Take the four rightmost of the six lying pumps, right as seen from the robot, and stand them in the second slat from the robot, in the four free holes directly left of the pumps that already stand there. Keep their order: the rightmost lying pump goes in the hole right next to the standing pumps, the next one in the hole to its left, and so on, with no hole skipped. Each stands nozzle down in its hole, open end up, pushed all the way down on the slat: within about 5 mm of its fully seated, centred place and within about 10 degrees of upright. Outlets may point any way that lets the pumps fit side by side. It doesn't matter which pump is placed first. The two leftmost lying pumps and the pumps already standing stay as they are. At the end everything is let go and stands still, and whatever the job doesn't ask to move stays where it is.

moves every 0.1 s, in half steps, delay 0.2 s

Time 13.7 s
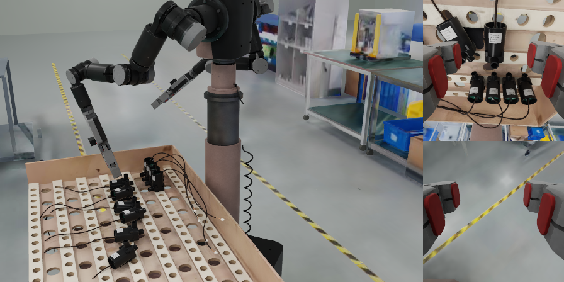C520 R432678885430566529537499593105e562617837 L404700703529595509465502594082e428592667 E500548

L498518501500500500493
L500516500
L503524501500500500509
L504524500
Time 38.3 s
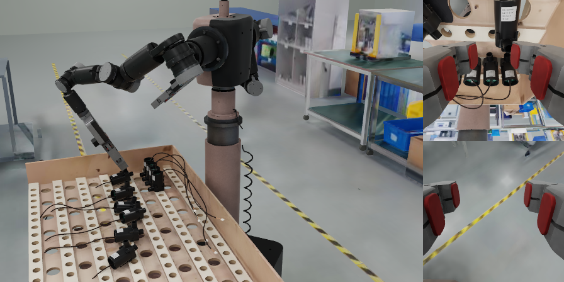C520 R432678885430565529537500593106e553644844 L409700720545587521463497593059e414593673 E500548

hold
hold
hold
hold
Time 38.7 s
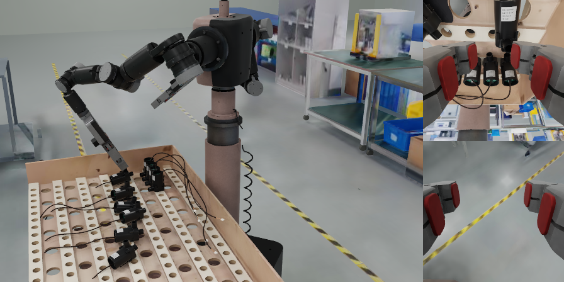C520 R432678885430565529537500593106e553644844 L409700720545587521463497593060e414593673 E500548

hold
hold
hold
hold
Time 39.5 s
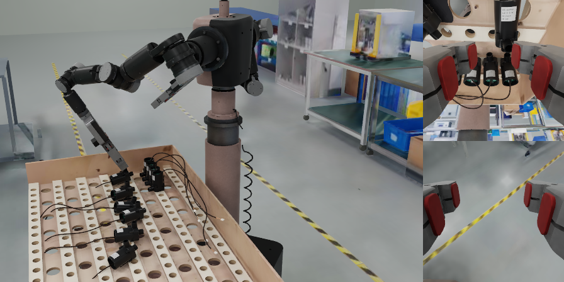C520 R432678885430565529537500593106e553644844 L409700720545587521463497593058e414593673 E500548

hold
hold
hold
hold
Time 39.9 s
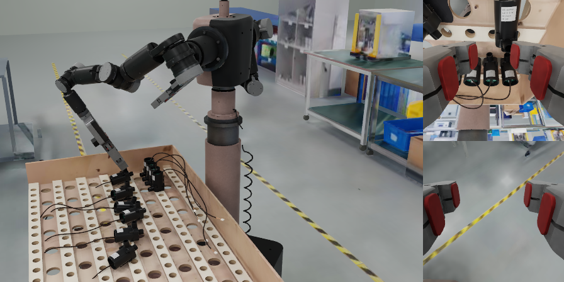C520 R432678885430565529537500593106e553644844 L409700720545587521463497593059e414593673 E500548

hold
hold
hold
hold
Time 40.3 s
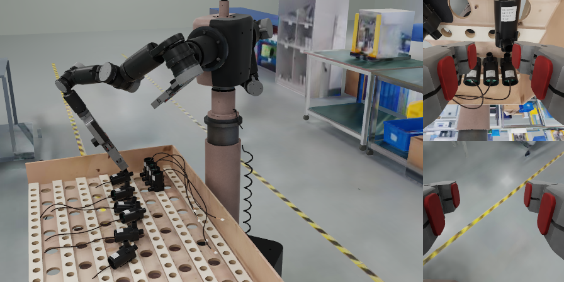C520 R432678885430565529537500593106e553644844 L409700720545587521463497593061e414593673 E500548

hold
hold
hold
hold
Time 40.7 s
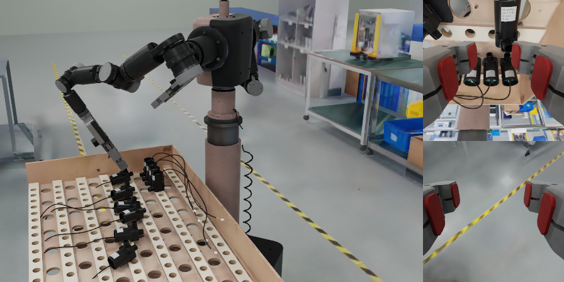C520 R432678885430565529537500593106e553644844 L409700720545587521463497593058e414593673 E500548

hold
hold
hold
hold
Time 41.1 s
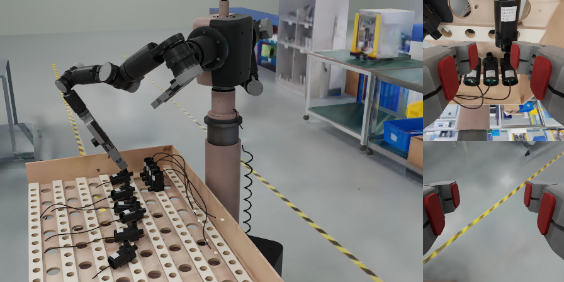C520 R432678885430565529537500593106e553644844 L409700720545587521463497593059e414593673 E500548

hold
hold
hold
hold
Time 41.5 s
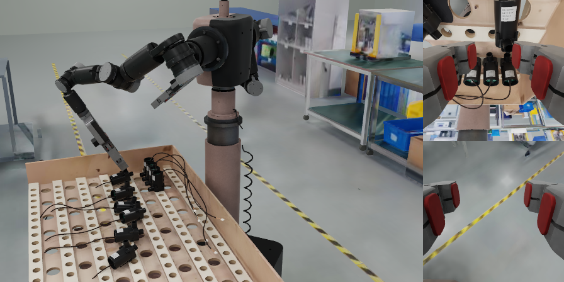C520 R432678885430565529537500593106e553644844 L409700720545587521463497593060e414593673 E500548

hold
hold
hold
hold
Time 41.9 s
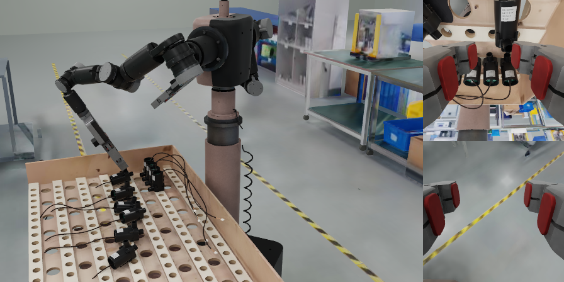C520 R432678885430565529537500593106e553644844 L409700720545587521463497593059e414593673 E500548

hold
hold
hold
hold
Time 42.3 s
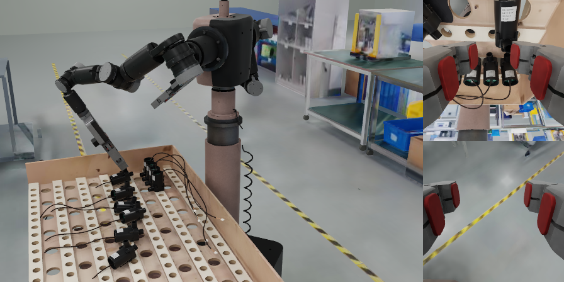C520 R432678885430565529537500593106e553644844 L409700720545587521463497593059e414593673 E500548

hold
hold
hold
hold
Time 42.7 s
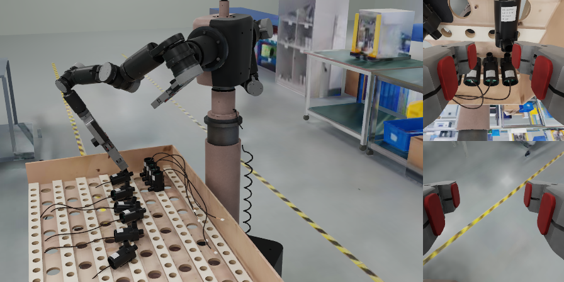C520 R432678885430565529537500593106e553644844 L409700720545587521463497593061e414593673 E500548

hold
hold
hold
hold
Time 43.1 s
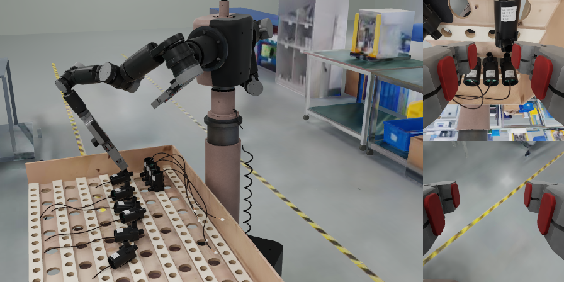C520 R432678885430565529537500593106e553644844 L409700720545587521463497593059e414593673 E500548

hold
hold
hold
hold
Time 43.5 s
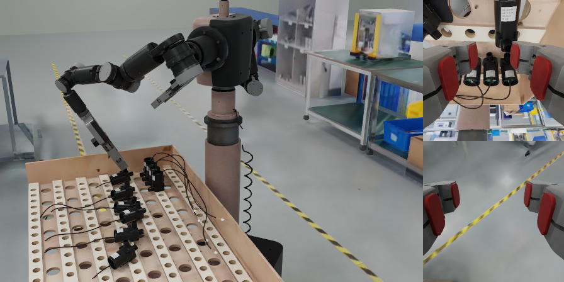C520 R432678885430565529537500593106e553644844 L409700720545587521463497593059e414593673 E500548

hold
hold
hold
hold
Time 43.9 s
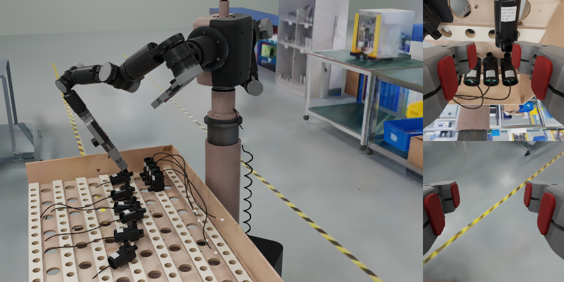C520 R432678885430565529537500593106e553644844 L409700720545587521463497593061e414593673 E500548

hold
hold
hold
hold
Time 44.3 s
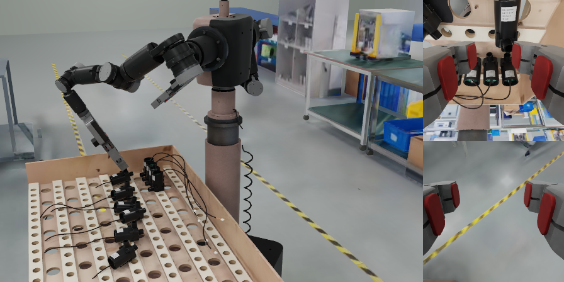C520 R432678885430565529537500593106e553644844 L409700720545587521463497593059e414593673 E500548

hold
hold
hold
hold
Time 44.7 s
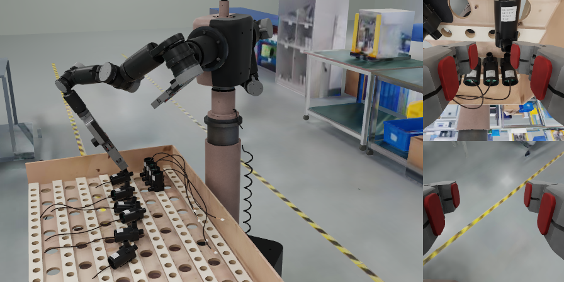C520 R432678885430565529537500593106e553644844 L409700720545587521463497593059e414593673 E500548

hold
hold
hold
hold
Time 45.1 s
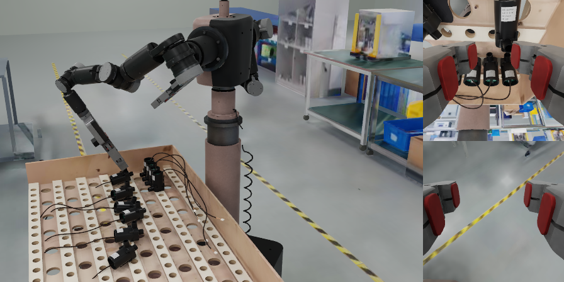C520 R432678885430565529537500593106e553644844 L409700720545587521463497593060e414593673 E500548

hold
hold
hold
hold
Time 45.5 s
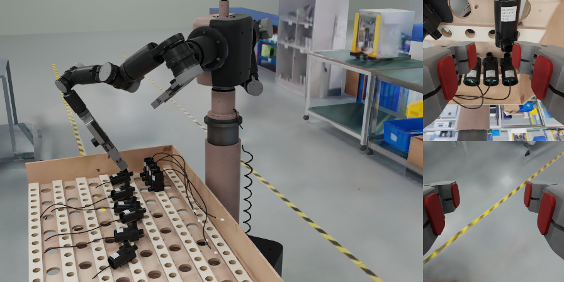C520 R432678885430565529537500593106e553644844 L409700720545587521463497593060e414593673 E500548

hold
hold
hold
hold
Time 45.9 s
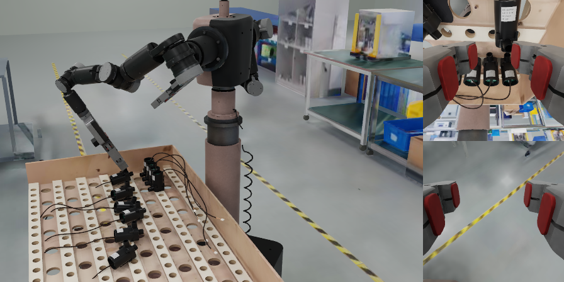C520 R432678885430565529537500593106e553644844 L409700720545587521463497593058e414593673 E500548

hold
hold
hold
hold
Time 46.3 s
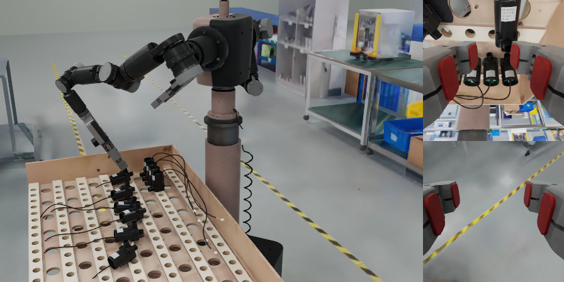C520 R432678885430565529537500593106e553644844 L409700720545587521463497593059e414593673 E500548

hold
hold
hold
hold
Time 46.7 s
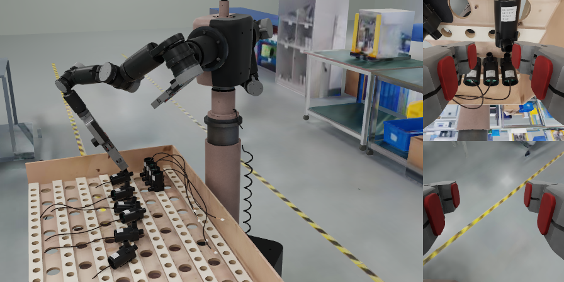C520 R432678885430565529537500593106e553644844 L409700720545587521463497593061e414593673 E500548

hold
hold
hold
hold
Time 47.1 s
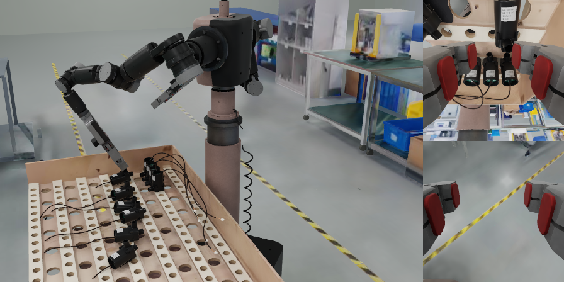C520 R432678885430565529537500593106e553644844 L409700720545587521463497593059e414593673 E500548

hold
hold
L492508501503496503500
L484516503506492508500
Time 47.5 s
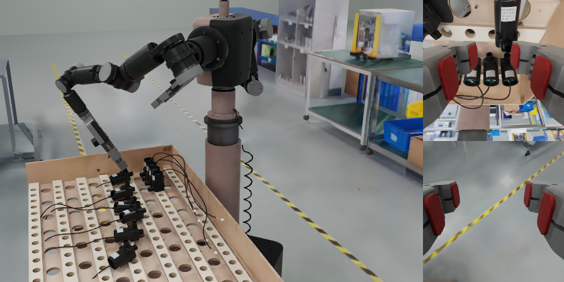C520 R432678885430565529537500593106e554644844 L409700720545587521463497593059e415595672 E500548

Re511480495 L483520501507492512500e518578425
Re511480495 L483524496507492512500e523560436
L487522495506492508500
L487524501507492510500
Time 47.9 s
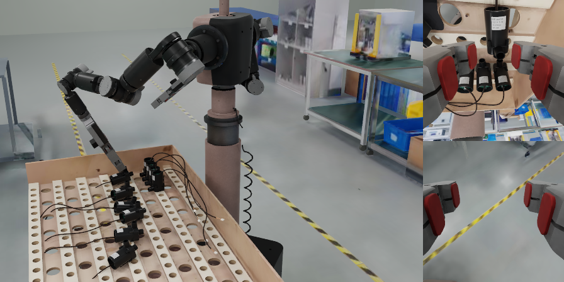C520 R433678885430565529537499593106e555643843 L406702722539588527459490591061e416605663 E500548

R498504501 L488526503507492510500
L490524502507494510500
L494514501502496506500
L498514501
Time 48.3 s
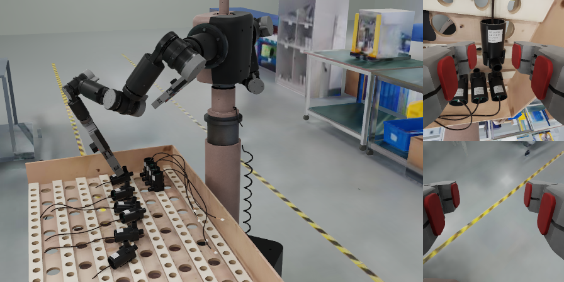C520 R433678885430566529537499593106e555642843 L403707723530589533455482588059e421613655 E500548

L499518503
L499518503
L498516505
L498514505
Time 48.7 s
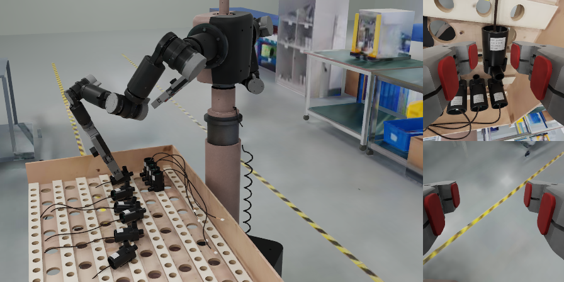C520 R432678885430565529537499593106e555642843 L402711722529589534454482587059e423616653 E500548

L500514504
L499510503
L501508502
L502508504
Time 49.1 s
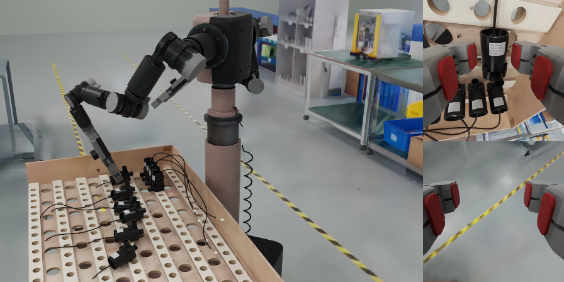C520 R432678885430565529537499593106e555642843 L402714723529589534454482587060e423615655 E500548

L502508504
L501508502
L501508502
L501506502
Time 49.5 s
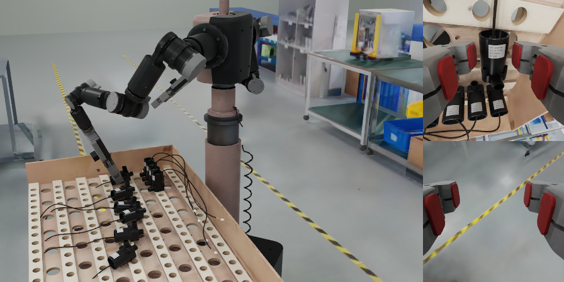C520 R432678885430565529537499593106e555642843 L402716723529589534454482587060e423615656 E500548

L501506502
L501506502
L501504502
L501504502
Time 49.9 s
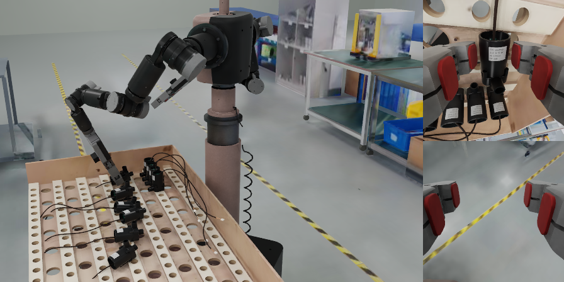C520 R432678885430565529537499593106e555642843 L402718724529589534453482587059e423615656 E500548

L503504501
L501504502
L501504502
L501504502
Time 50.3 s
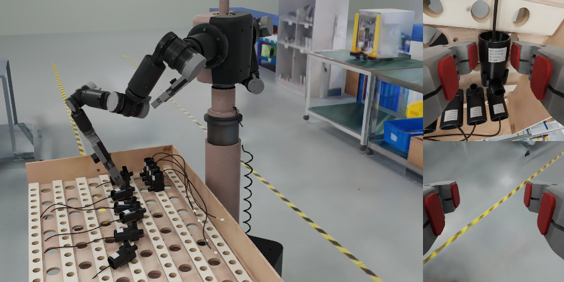C520 R432678885430565529537499593106e555642843 L402718724529589534454482587059e423615657 E500548

L501502502
L501504502
L501504502
L501504502
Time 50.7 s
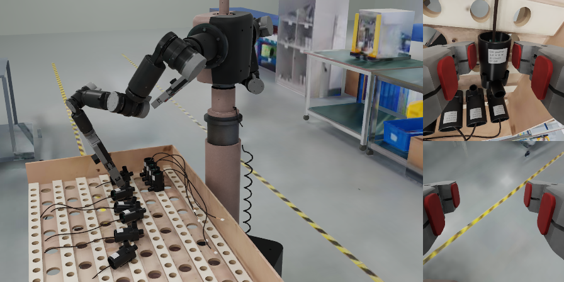C520 R432678885430565529537499593106e555642843 L403719724529589534453482587061e423615657 E500548

hold
hold
hold
hold
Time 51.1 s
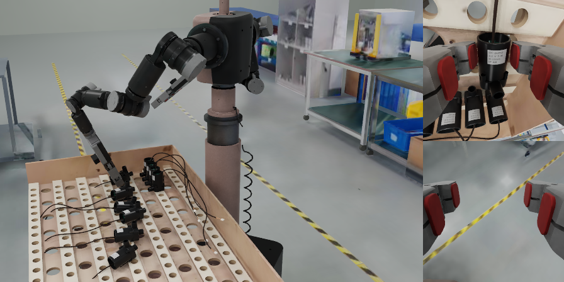C520 R432678885430565529537499593106e555642843 L402720725528590534454481587058e423615658 E500548

hold
hold
L503500501501500502482
L505502502501500502482
L504504500500500500509
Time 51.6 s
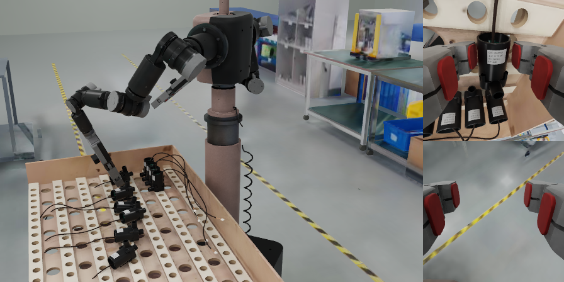C520 R432678885430565529537499593106e555642843 L402720725528590535454481587051e423615658 E500548

hold
L500498500500500500505
hold
L500500500500500500505
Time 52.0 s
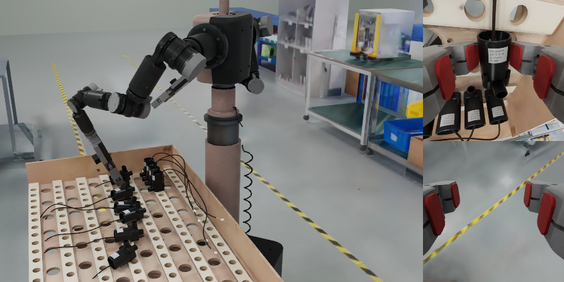C520 R432678885430565529537499593106e555642843 L402720726528590535454480587040e424616657 E500548

hold
L500486500
L500474500
L498472501
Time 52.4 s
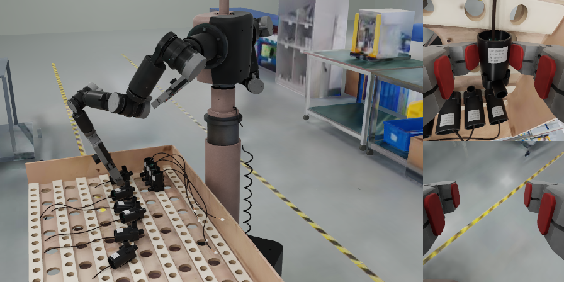C520 R432678885430565529537499593106e555642843 L403720726528590535454481587041e423616657 E500548

L498474501
L500472500
L500472500
L498484501
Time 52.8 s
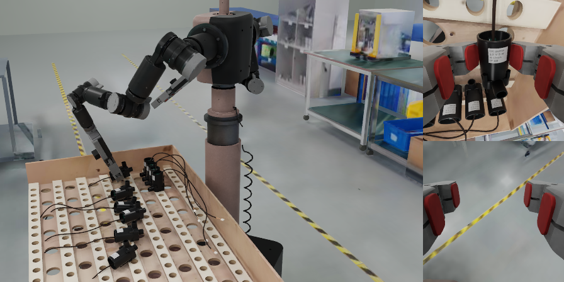C520 R432678885430565529537499593106e555642843 L403714725528590534454481587041e423616656 E500548

L498496501
hold
hold
L501488497509504507500
